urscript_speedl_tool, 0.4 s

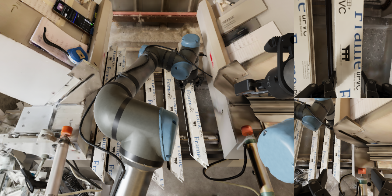R 305 458 368, -3 88 47, 100 1 3, 87. L 234 843 694, 16 99 0, 99 -16 2, 48. Camera 975, 1 80 60, 100 -2 0

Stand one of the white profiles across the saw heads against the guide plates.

speedl(in_tool([0.000, 0.000, 0.000, 0.00, 0.00, 0.00]), a=5) # right
rq_move(0) # right
speedl(in_tool([-0.090, -0.058, -0.136, 0.17, -0.08, 0.21]), a=5) # left
rq_move(230) # left
